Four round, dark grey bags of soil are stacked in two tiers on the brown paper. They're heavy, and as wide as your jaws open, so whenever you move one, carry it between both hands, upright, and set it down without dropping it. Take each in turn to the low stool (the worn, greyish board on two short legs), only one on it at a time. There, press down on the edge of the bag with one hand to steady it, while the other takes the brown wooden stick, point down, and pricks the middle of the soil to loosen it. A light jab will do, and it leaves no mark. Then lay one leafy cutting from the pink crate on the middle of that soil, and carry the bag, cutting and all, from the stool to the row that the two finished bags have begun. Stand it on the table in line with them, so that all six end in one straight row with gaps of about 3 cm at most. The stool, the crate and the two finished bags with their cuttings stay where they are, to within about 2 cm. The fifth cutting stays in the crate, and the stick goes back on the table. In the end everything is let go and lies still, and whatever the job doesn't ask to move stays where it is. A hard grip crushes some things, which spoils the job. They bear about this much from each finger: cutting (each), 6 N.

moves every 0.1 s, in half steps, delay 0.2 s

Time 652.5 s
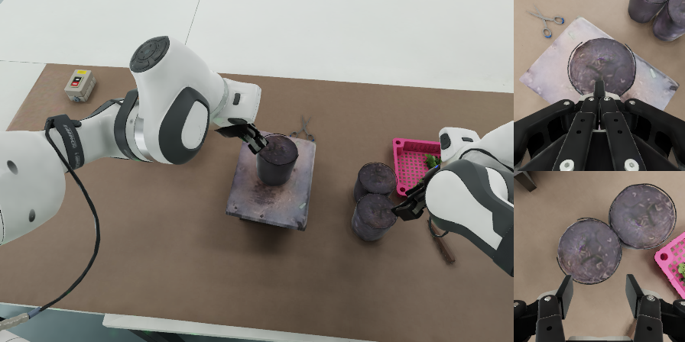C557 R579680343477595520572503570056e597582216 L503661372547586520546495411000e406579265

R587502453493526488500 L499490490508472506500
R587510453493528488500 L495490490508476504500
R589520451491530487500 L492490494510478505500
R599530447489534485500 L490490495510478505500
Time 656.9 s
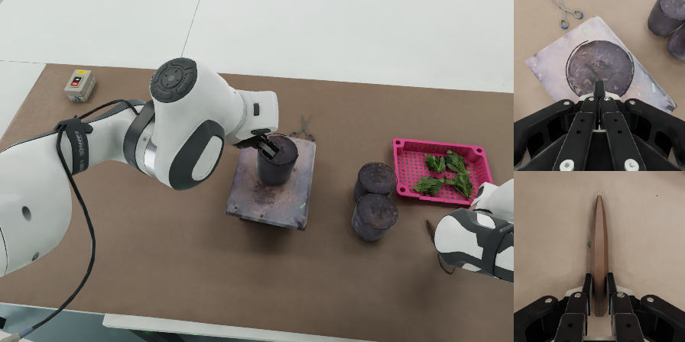C557 R611715331497599510597500525017e594578234 L505660370538587532565500424000e407579260

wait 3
R500474500
R498448500
R490422503494506500490
R484404505488510497490
R479394509486514497490
R483424509490510497490
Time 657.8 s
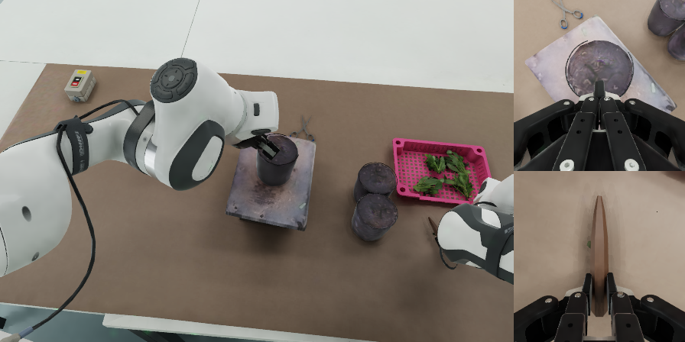C557 R611709331498600508597500524017e593579230 L505660370538587532565500424000e407579260

R477430511486514497490
R471434512478516499490
R465426516474520499490
R461416524472522501490
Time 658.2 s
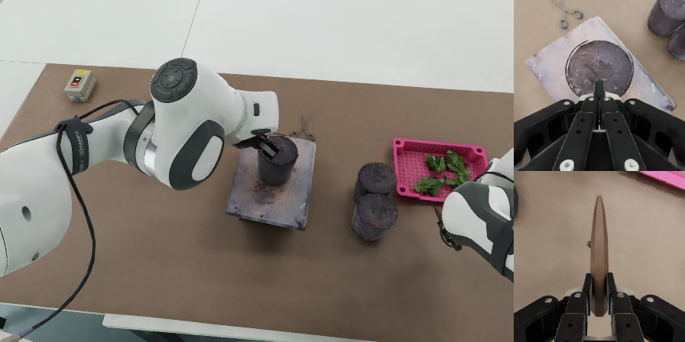C557 R608696331501600502599499517017e589580223 L505660370538587532565500424000e407579260

R458414528472522502490
R456420532470522504490
R454424536468522506490
R452428539468522508490
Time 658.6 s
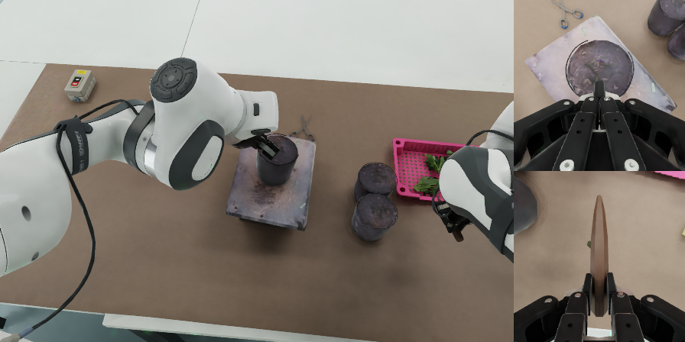C557 R602680331503599488600497502017e588580225 L505660370538587532565499424000e407579260

R452434541468520508490
R446436545467520510490
R437438547465522512490
R437446547467520512490
